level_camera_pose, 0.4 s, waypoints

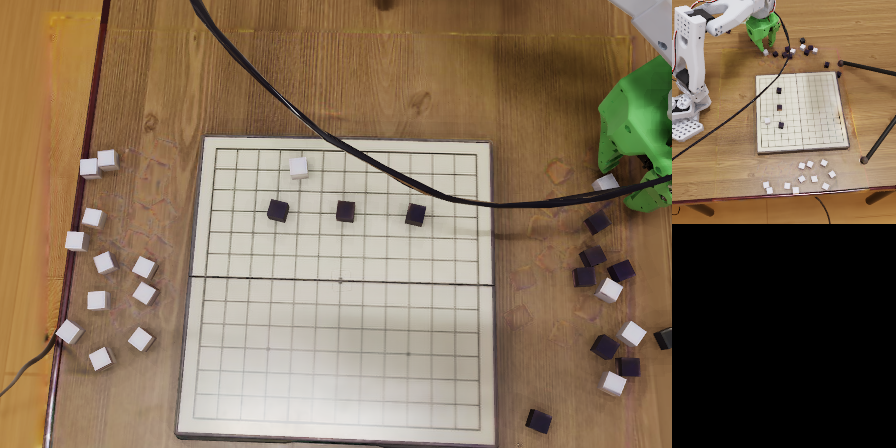R 160 386 119, 0 100 1, -50 -1 87, 19. Camera 417, -4 97 24, 100 4 0
R540596280500600501450499587019

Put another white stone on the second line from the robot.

R540601280502600500450501587020
